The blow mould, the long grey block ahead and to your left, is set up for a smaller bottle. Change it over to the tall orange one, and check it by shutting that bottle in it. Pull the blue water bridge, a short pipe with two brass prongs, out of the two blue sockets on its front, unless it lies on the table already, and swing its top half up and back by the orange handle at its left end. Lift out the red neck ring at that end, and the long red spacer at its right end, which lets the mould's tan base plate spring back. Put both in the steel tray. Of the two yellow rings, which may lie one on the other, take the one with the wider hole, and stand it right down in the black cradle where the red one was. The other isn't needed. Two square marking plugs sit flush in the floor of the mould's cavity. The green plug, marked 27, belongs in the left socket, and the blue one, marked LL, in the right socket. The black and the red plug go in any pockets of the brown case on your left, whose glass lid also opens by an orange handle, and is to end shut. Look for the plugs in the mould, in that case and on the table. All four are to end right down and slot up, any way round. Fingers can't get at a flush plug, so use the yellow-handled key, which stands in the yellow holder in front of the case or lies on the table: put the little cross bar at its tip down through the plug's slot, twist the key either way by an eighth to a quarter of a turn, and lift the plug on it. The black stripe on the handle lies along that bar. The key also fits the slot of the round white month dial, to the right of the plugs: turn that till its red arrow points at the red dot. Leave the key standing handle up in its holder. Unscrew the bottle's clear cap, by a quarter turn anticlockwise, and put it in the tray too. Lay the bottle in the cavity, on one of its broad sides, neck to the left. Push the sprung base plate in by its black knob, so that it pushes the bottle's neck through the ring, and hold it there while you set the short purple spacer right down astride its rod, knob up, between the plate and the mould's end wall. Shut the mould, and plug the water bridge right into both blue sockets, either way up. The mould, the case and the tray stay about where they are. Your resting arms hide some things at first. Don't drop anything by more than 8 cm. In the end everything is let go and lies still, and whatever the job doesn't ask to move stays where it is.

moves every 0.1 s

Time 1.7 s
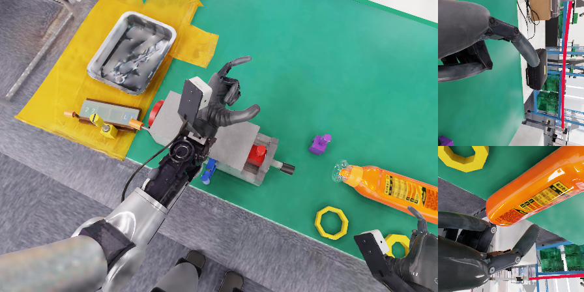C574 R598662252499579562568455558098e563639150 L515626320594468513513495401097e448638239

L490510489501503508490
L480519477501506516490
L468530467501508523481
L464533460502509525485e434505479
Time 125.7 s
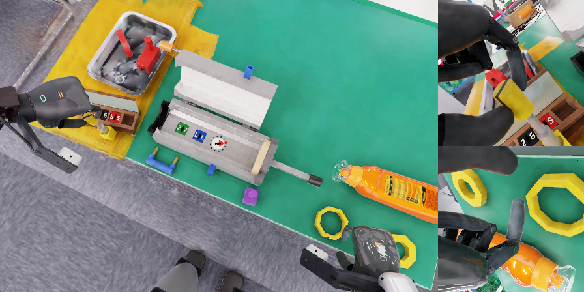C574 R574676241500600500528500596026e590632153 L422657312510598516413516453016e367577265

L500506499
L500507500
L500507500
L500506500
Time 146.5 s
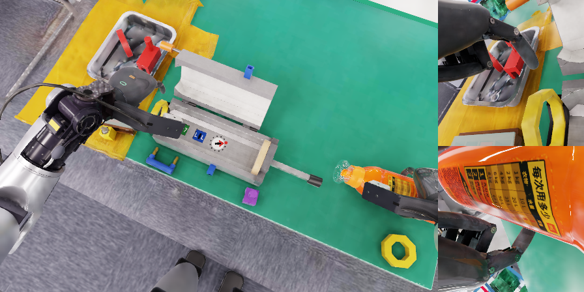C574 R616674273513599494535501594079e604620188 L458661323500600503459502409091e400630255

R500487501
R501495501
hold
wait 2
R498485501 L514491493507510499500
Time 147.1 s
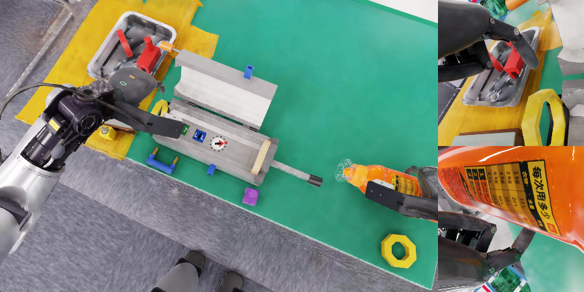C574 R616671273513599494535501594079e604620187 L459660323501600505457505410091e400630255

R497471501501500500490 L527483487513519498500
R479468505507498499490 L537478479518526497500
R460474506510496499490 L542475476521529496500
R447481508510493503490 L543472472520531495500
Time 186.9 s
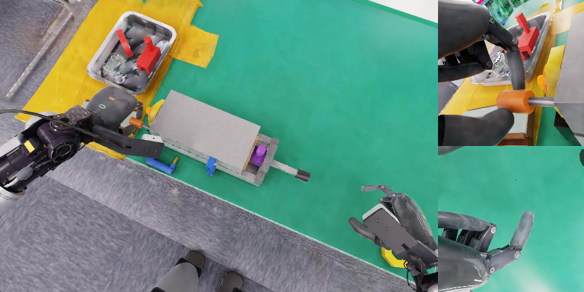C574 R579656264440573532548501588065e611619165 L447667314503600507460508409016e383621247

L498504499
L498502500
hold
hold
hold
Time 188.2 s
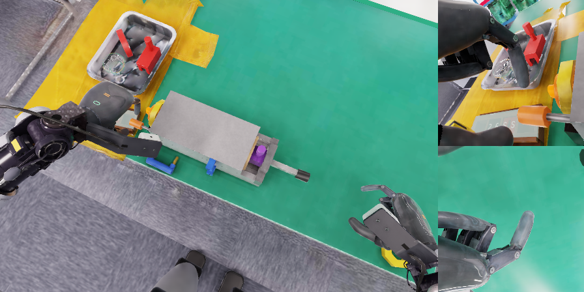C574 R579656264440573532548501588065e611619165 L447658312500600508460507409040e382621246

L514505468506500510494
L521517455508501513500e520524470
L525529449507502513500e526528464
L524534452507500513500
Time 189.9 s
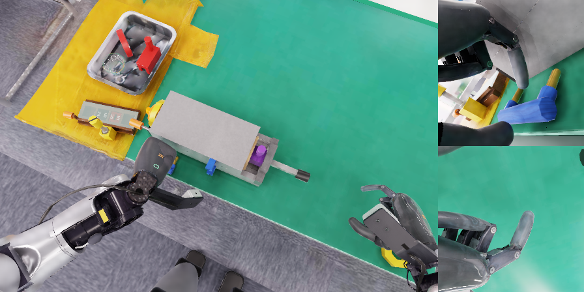C574 R579656264440573532548501588065e611619165 L461686291467592522457507410035e403636230

L499512499499499500484
L499506498499500500484
L500503498500500500488
L499503497500500500493
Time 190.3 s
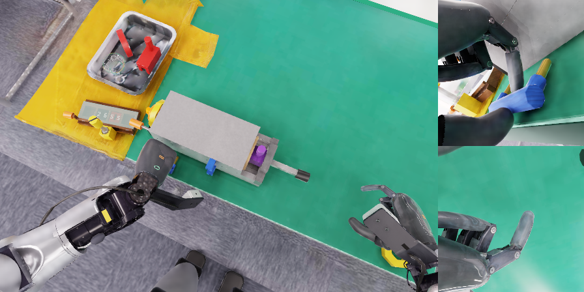C574 R579656264440573532548501588065e611619165 L461688291467592522458506410015e403636229

L499502498
L499502498
L499502498
L499502498
L499500498
L499498498
L499494498
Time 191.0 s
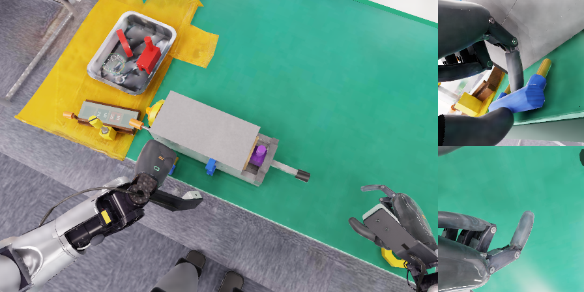C574 R579656264440573532548501588065e611619165 L461688290467592522458506410014e403636229

L499490499
L499486500
L499484500
L499490501
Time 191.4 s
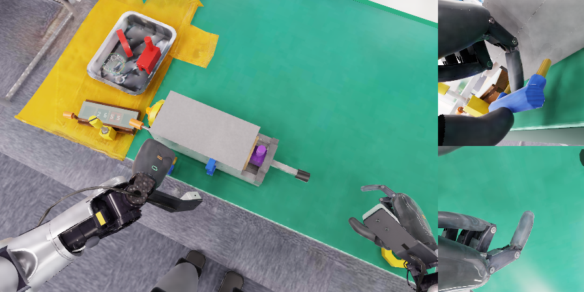C574 R579656264440573532548501588065e611619165 L461683289467592521458505410014e402636229

L499496501
L499498501
L499498501
L499498502
L500499502
L500499502
L500498501
L500498501
L500498501
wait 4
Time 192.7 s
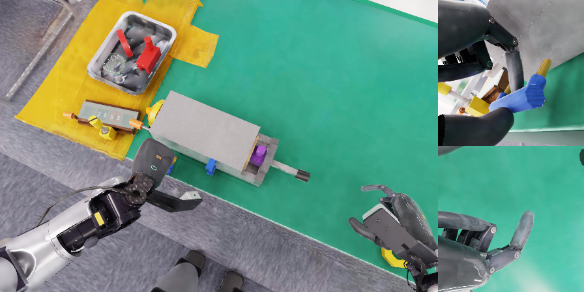C574 R579656264440573532548501588065e611619165 L461683289467592521458506410014e402636229

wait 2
L506493496496499489500
L513486491492498478500
L514485488490498475500
L514487487490498475500
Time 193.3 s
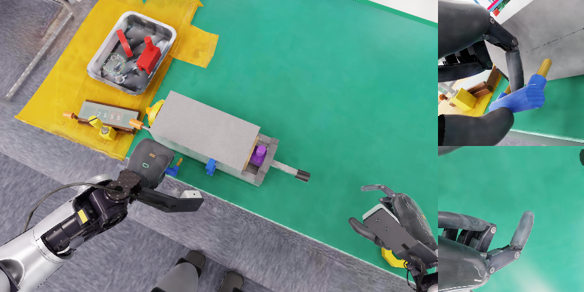C574 R579656264440573532548501588065e611619165 L466677286496599510462508408014e400634223

L513491488490497474500e503498473
L513495487490497474500e506498473
L513499486489496474500
L513500487489497475500
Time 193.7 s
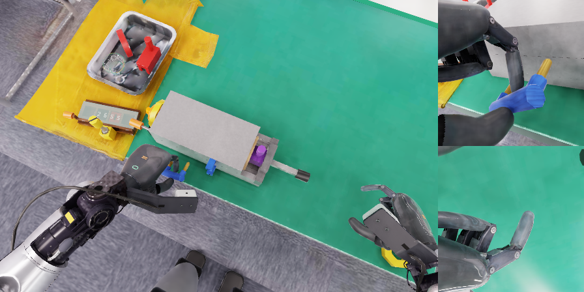C574 R579656264440573532548501588065e611619165 L471674282530595499468509406014e400634215

L513500488490497475500
L513499488490497475500
L513500488489497475500
L514500489490497474500
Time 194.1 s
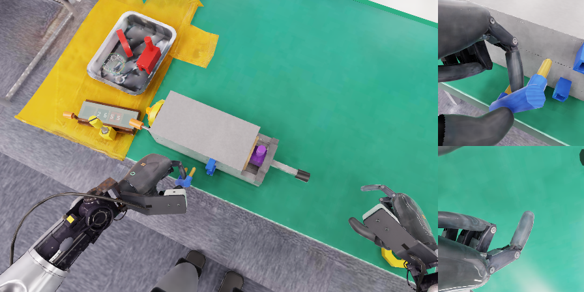C574 R579656264440573532548501588065e611619165 L477673277564576488474506404014e403634210

L515500489490497474500
L515500488490497475500
L520503492492497479500
L524508494493498482500
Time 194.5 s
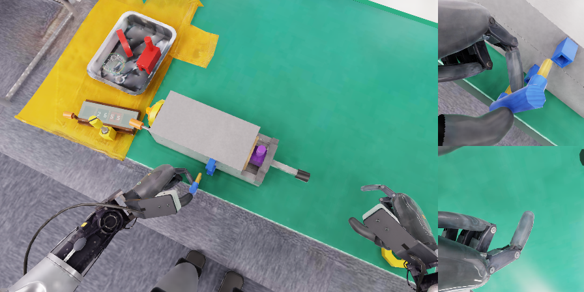C574 R579656264440573532548501588065e611619165 L483674272586547482479502402014e410635208

L517504497496499489500
L506501500
hold
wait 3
L502499503
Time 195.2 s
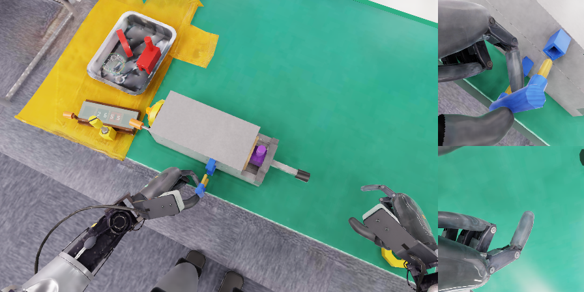C574 R579656263440573532548501588065e611619165 L487675272591538482480500402014e414637209

L503499505500499501500
L502500505
L502499504
L502499504
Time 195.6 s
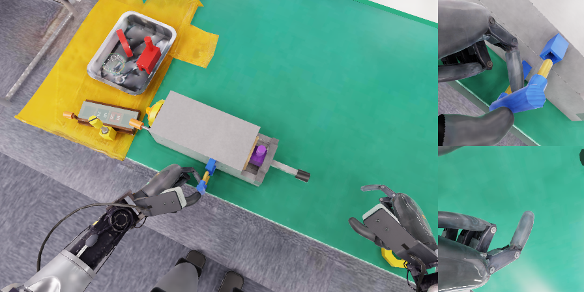C574 R579656263440573532548501588065e611619165 L488675274590539482481500402014e414637211

L502500503e495501508
L502501504e494501508
L501502503
L502500505
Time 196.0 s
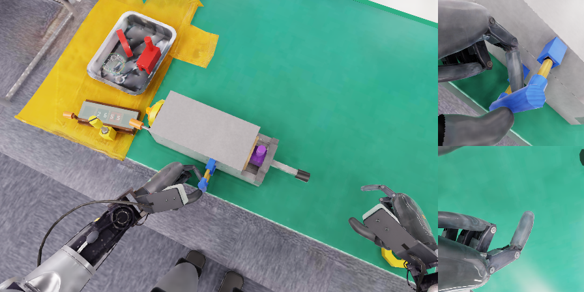C574 R579656263440573532548501588065e611619165 L489675275591539483481500402014e414637213

L502500505
L502500504
L502500504
L502500505
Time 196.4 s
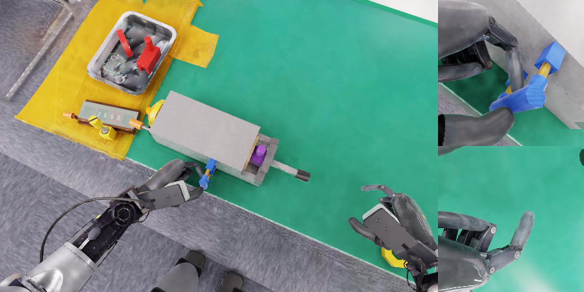C574 R579656263440573532548501588065e611619165 L490675277590539483481500402014e414638214

L502500503
L502500503e496501508
L502500505e496501509
L502501503
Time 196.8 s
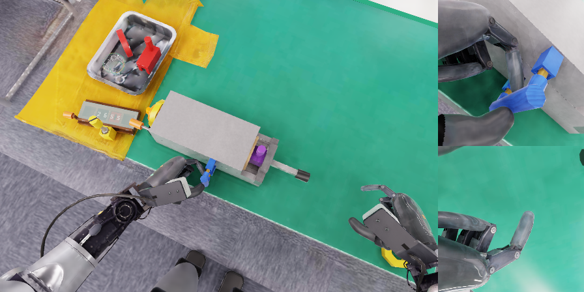C574 R579656263440573532548501588065e611619165 L490675279591539483481500402014e413638216

L502500503
L502500503
L502500504
L502500504
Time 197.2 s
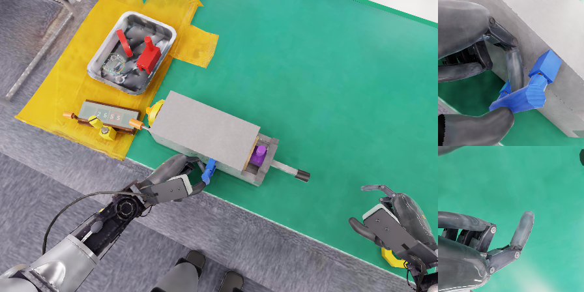C574 R579656263440573532548501588065e611619165 L491675280590539483481500402014e414639218

L502500503
L500500500
hold
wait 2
L500500500500500500516
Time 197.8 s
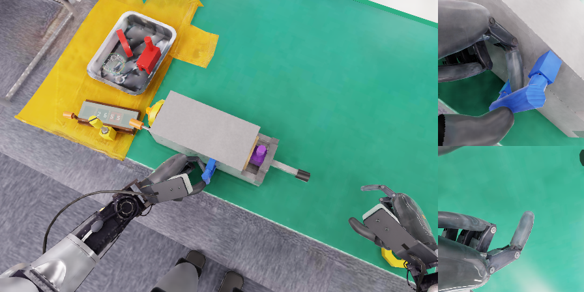C574 R579656263440573532548501588065e611619165 L491675280590539482481500402014e414639218

L500500501500500500516
L500500501500500500513
L500500501500500500508
L495499502
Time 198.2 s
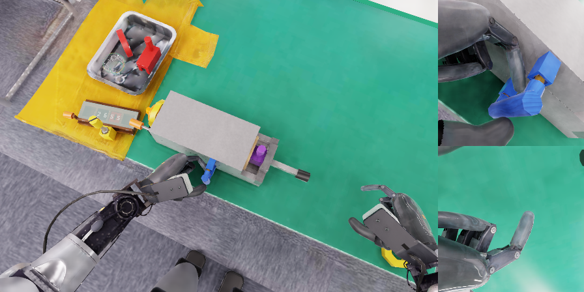C574 R579656263440573532548501588065e611619165 L491675281591539482481500402027e414639218

L490497504
L482494502
L477491500
L473486495500500501515
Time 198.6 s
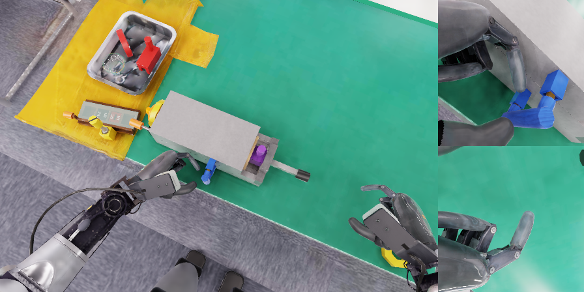C574 R579656264440573532548501588065e611619165 L484671281591538483481501402031e408637217

L472481491500500501515
L472478488499500501521e469484487
L472477487499500501516e468482487
L474479487500501501520
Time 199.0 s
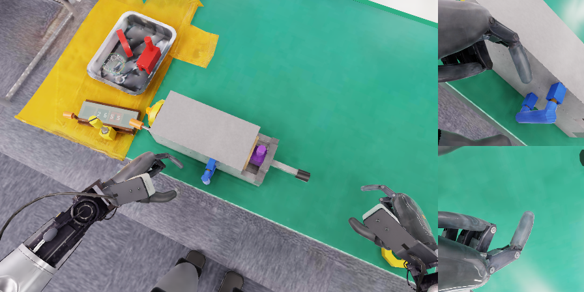C574 R579656264440573532548501588065e611619165 L473661278591538483481500402056e397631212

L476482488500501501514
L486491493500501501507
L495499497
hold
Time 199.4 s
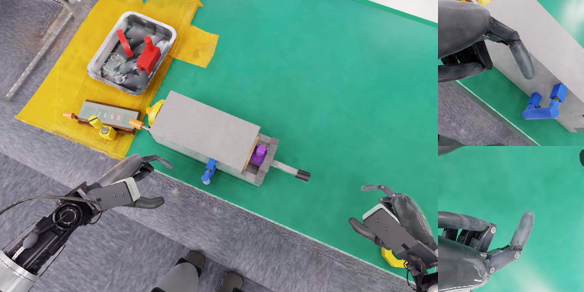C574 R579656264440573532548501588065e611619165 L469657275590539482481501402065e393628209

hold
hold
hold
hold
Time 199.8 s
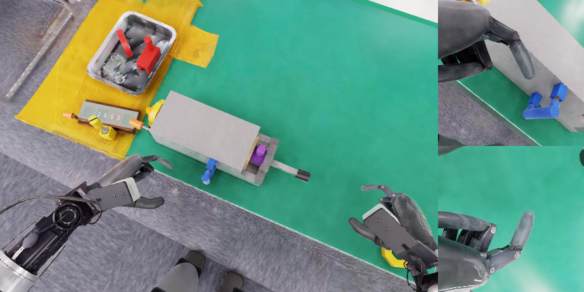C574 R579656264440573532548501588065e611619165 L469657275590539482480500402065e393628209

hold
hold
hold
hold
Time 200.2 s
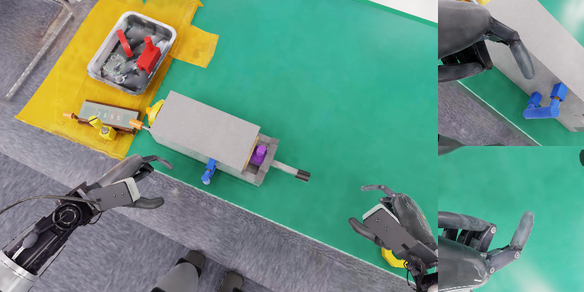C574 R579656264440573532548501588065e611619165 L469657275590539482480500402065e392628209

hold
hold
hold
hold
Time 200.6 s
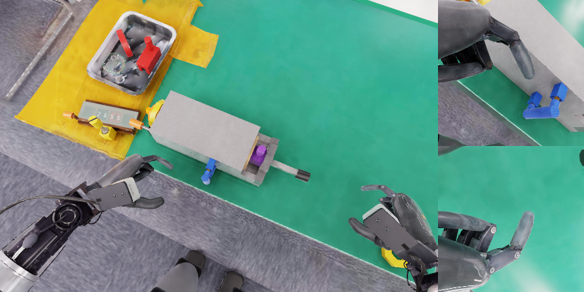C574 R579656264440573532548501588065e611619165 L469657275590539482480500402065e392628209

done
